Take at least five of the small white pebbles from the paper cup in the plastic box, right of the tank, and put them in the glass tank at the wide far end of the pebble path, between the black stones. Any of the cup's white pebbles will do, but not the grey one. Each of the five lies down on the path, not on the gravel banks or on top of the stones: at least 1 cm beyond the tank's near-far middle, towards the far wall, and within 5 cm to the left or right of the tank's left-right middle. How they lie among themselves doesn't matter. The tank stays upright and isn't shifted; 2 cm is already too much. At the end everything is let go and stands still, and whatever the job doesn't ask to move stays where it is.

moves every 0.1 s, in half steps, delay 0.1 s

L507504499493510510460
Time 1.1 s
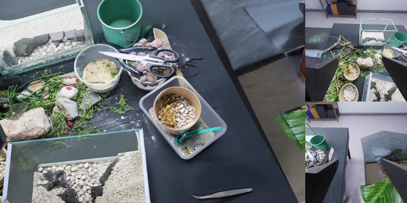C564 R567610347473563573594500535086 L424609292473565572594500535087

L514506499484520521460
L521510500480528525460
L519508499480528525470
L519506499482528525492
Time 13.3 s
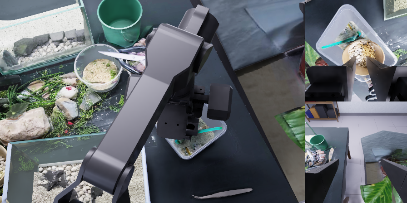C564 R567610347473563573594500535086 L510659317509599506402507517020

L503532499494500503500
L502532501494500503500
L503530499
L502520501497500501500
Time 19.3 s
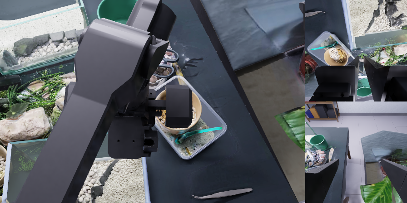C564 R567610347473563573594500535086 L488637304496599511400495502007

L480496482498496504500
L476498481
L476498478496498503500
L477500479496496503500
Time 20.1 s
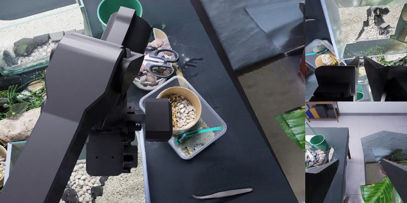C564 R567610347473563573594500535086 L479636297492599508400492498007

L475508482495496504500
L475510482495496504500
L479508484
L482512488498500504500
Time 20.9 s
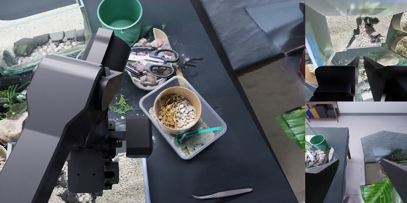C564 R567610347473563573594500535086 L471641291487599503401487494007

L478520490496498503500
L482518491496498503500
L483520493
L483522493498498504500
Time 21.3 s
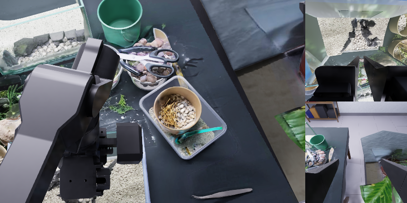C564 R567610347473563573594500535086 L467645289485599500401485493007

L484524496
L484524496498496504500
L484524496
L484524496
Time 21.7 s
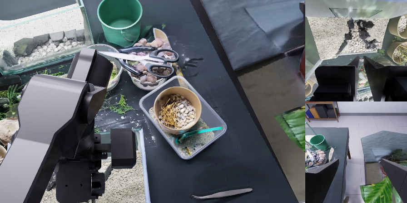C564 R567610347473563573594500535086 L464649288483599499402483492007

L485524494499498502500
L488526496
L491526500
L493528501499498502500
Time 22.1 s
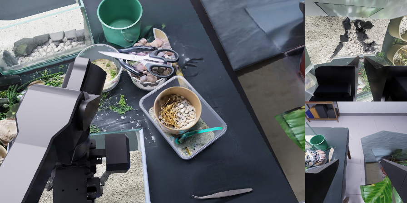C564 R567610347473563573594500535086 L461655287482598498402482490007

L496528503
L498528504
L500526504
L500526504
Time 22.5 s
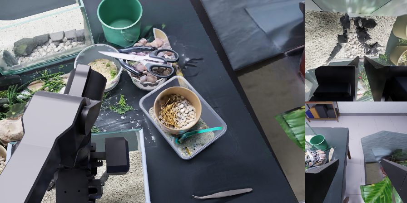C564 R567610347473563573594500535086 L460661288482598498402481490007

L498522504
L498520504
L500518504
L499512502
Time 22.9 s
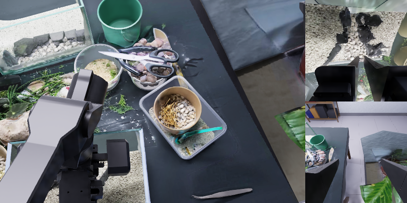C564 R567610347473563573594500535086 L460665288482598498402481490007

L499510502
L500512500
L498514499
L499512502
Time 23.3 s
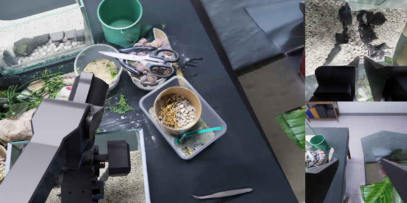C564 R567610347473563573594500535086 L460667289482598498402481490007

L499510502
L500510500
L500510500
L500508500
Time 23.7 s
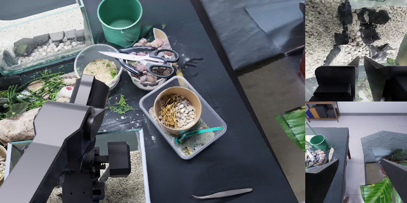C564 R567610347473563573594500535086 L460670289482598498402481490007

L499508502
L500510500
L500510500
L500508500
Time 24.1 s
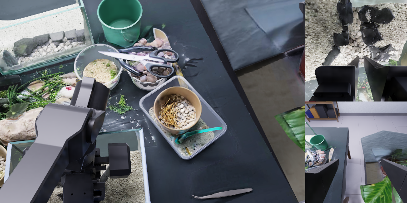C564 R567610347473563573594500535086 L460671289482598498402481490008

L499508502
L500510500
L500508500
L500504500500500500514
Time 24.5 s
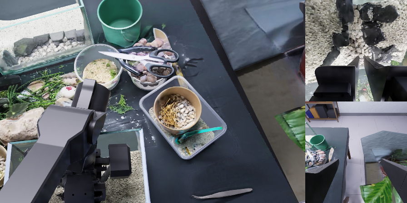C564 R567610347473563573594500535086 L460673289482598498402481490008

L498502499500500500508
hold
hold
hold
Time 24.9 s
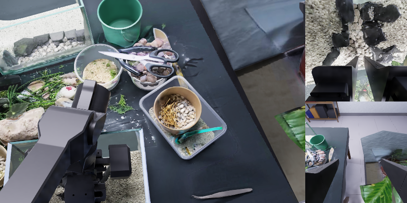C564 R567610347473563573594500535086 L460674289482598498402481490014

hold
hold
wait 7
L500486500500500500507
L500474500500500500507
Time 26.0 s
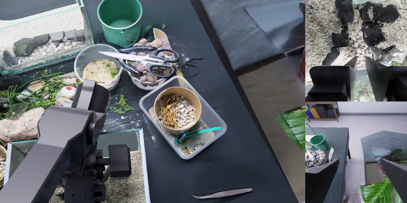C564 R567610347473563573594500535086 L460673289482598498402482490017

L501470498
L501470498
L499470497
L499470497
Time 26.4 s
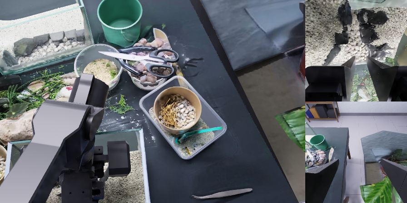C564 R567610347473563573594500535086 L460668289482598498402481490022

L500472496
L500472496
L501470494
L500470496
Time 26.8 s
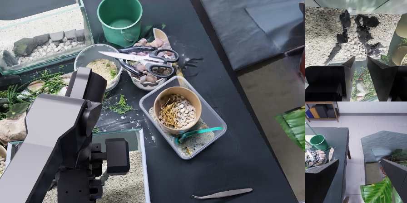C564 R567610347473563573594500535086 L460662288482598498402481490022

L500474496
L504474497501498498500
L504472500
L507470499504496497500
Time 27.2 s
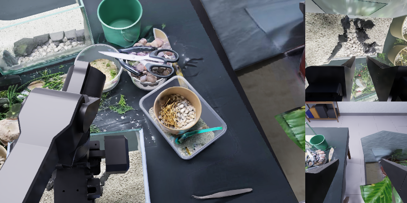C564 R567610347473563573594500535086 L460657287482598498402481490022

L507478499
L511478501504494497500
L512478502505492498500
L516474504508490498500
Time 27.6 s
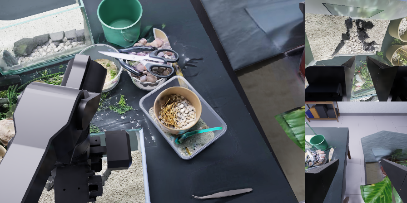C564 R567610347473563573594500535086 L462651288483599500402483486022

L517474502506492497500
L516474504507492495500
L516474504506492497500
L512484504504494497500
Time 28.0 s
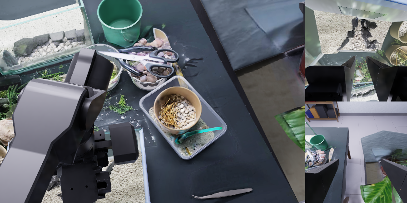C564 R567610347473563573594500535086 L465646288485599504403486479022

L512484507504490497500
L515484506505486496500
L520480509507484495500
L519480510506486497500
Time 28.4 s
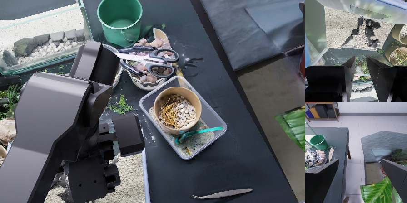C564 R567610347473563573594500535086 L467643289486599506405488473022

L519480510506486497500
L518482512506482497500
L519486515506480497500
L518486517505480496500
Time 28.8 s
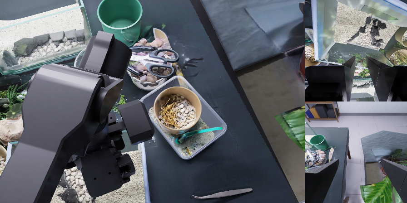C564 R567610347473563573594500535086 L472639292488599510408492461022

L518486517505482496500
L518490517504480497500
L519492519505476496500
L522492519505476496500
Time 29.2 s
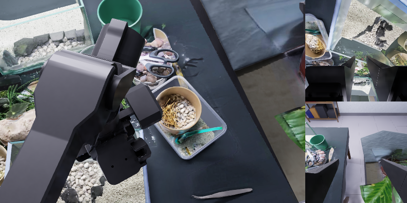C564 R567610347473563573594500535086 L476636295488599511415496448022

L515494515504482497500
L517496516502482496500
L517498518503478495500
L521496520505474496500
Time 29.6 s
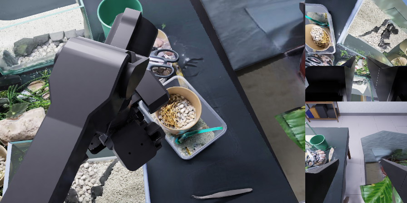C564 R567610347473563573594500535086 L479635299488599512423499436022

L514500512502482496500
L513502514502482496500
L517504518503478495500
L523504521504474493500
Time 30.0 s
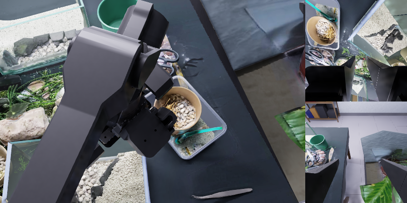C564 R567610347473563573594500535086 L482635301489599513431502428022

L514502512502484496500
L512504511502484496500
L517506516503480495500
L522510519502474492500
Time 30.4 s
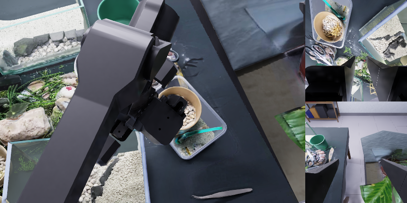C564 R567610347473563573594500535086 L485636304490599513442505419022

L514506512503484495500
L515508510501484494500
L517512514501480494500
L520512518502474492500
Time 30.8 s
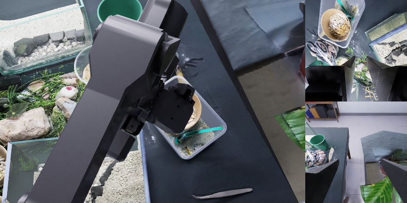C564 R567610347473563573594500535086 L489637307491599514453508412022

L512508511501482494500
L513510509501484494500
L517514514501480494500
L522518514502474492500
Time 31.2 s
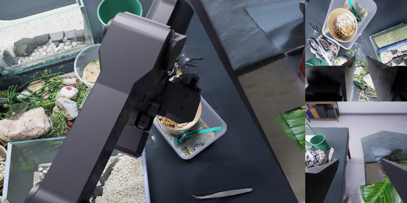C564 R567610347473563573594500535086 L492639309493599514467511406022

L513510509500484496500
L514512508500484496500
L518516512499480493500
L522520514500476491500
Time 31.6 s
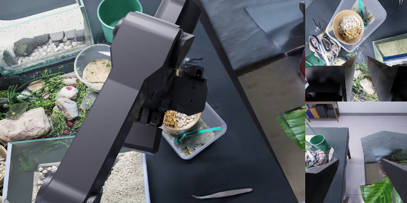C564 R567610347473563573594500535086 L496642312495599514483513402022

L514512508501484494500
L514514508501484494500
L518518509499480493500
L521520511500476491500
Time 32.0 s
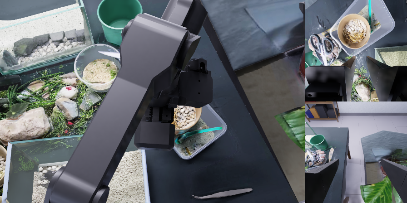C564 R567610347473563573594500535086 L498645314498599515494514401022

L514514508499482493500
L514514508498482495500
L516518509498482495500
L516518509499480493500
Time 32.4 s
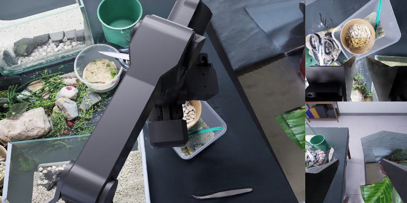C564 R567610347473563573594500535086 L502648316500599514511514402022

L515516506499482493500
L515514506499484493500
L512516507498486495500
L511514506497486496500
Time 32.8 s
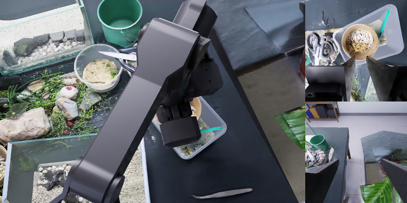C564 R567610347473563573594500535086 L505651317503599514524513404022

L509512505497486496500
L510510503498488495500
L510510503500490496500
L507510504499492497500
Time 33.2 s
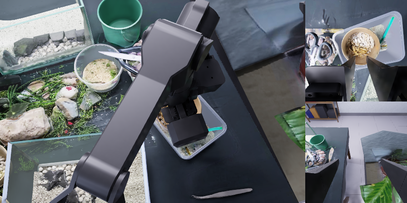C564 R567610347473563573594500535086 L507653318504599513531511406022

L505508503499492497500
L505508503499494497500
L505508503499494497500
L505508503499492497500
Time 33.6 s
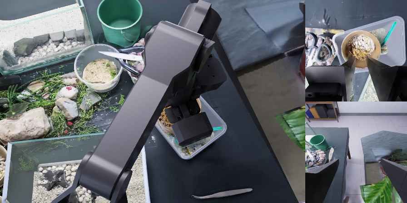C564 R567610347473563573594500535086 L508655319505599514537511408022

L505506503499492497500
L508506502499492497500
L507506504499492497500
L505508503499492497500
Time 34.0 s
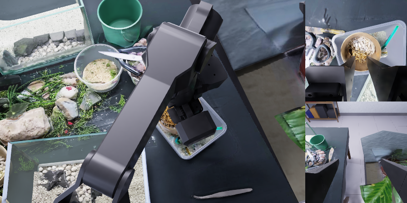C564 R567610347473563573594500535086 L510656319506599514542510410022

L505508503499494497500
L505508503499492497500
L504506505499494497500
L504502502
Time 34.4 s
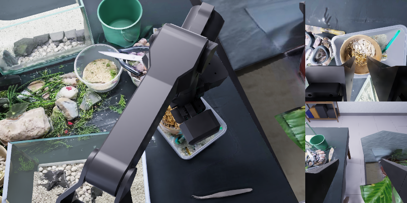C564 R567610347473563573594500535086 L511657320507599514546509412022

hold
hold
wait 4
L501514498497498501500
L500524500495498502500
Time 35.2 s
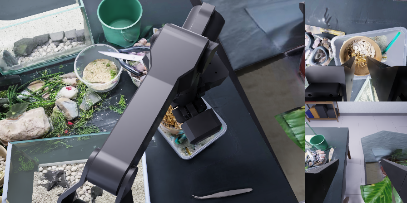C564 R567610347473563573594500535086 L511658320507599514547509412022

L500532500494500503500
L500530500494500503500
L500530500
L501530498495498502500
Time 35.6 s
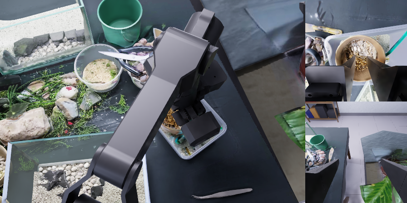C564 R567610347473563573594500535086 L511663320506599510547506412022

L498520499
L499512502
L502516501497500501500
L500516500
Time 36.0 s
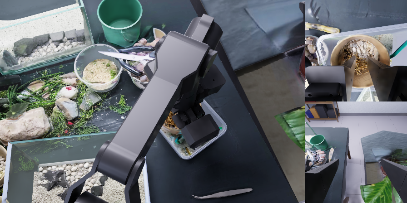C564 R567610347473563573594500535086 L511667319505600508548505412022

L500512500
L500508500500500500495
L500508500500500500495
L500506500500500500495
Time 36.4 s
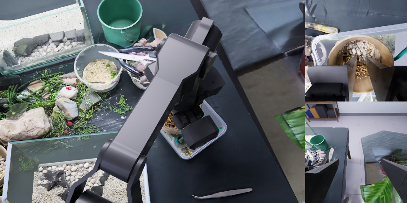C564 R567610347473563573594500535086 L511669319504600507548504412018

L500502500500500500495
L498502499500500500495
L500502500500500500495
L500502500500500500495
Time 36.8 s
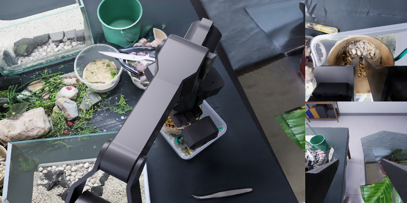C564 R567610347473563573594500535086 L511670319505600507548504412007

L501500498500500500495
L498504499
hold
L501490498500500500509
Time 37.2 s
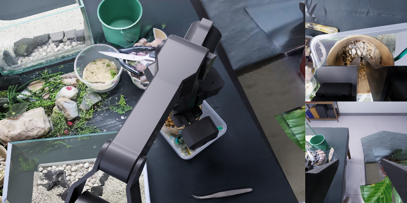C564 R567610347473563573594500535086 L511670319505600507548504412005

L500478500
L502476501
L496474500503500499500
L490472497
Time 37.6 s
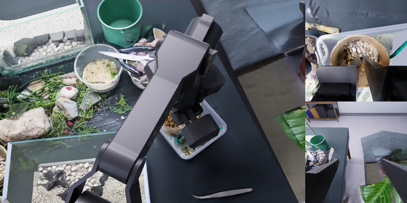C564 R567610347473563573594500535086 L511667319504600507548504412005

L488470496503500499500
L488470496
L490468497504500497500
L490470497
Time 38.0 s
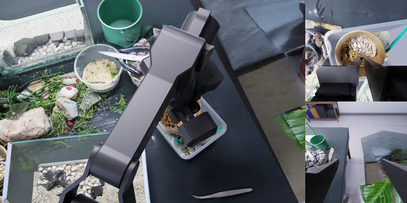C564 R567610347473563573594500535086 L509662319505600508548505412005

L490470497
L494480499
L498490499
L502496501
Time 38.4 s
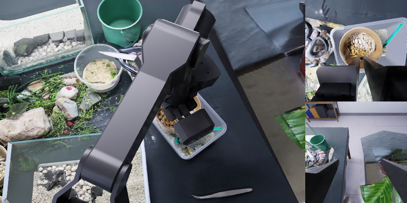C564 R567610347473563573594500535086 L507657318506599509548505413005

hold
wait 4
L495488497504506502500
L490478493504512502500
L487474491503514504500
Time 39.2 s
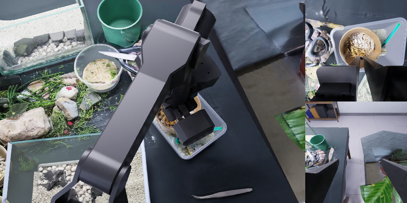C564 R567610347473563573594500535086 L507656317506599510546506411005

L488474489503514504500
L488476489503514504500
L490482493501510503500
L490480493501510503500
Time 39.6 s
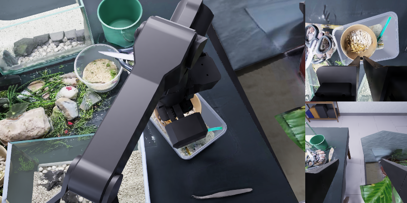C564 R567610347473563573594500535086 L505651316505599511537509407005

L489478492503514504500
L487476491503516504500
L488476489503516504500
L488478489503514504500
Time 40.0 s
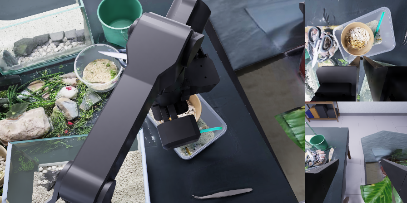C564 R567610347473563573594500535086 L503646314505599512528510404006

L488478489502516505500
L485480490502518505500
L484478487502520505500
L485482490501518503500
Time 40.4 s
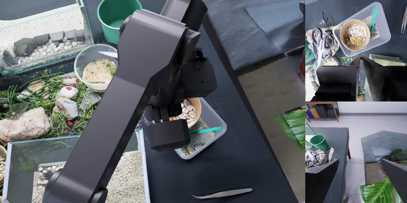C564 R567610347473563573594500535086 L501642312504599513518512402006

L486484488500522504500
L483486486502524505500
L483484486502526505500
L481488485500526504500
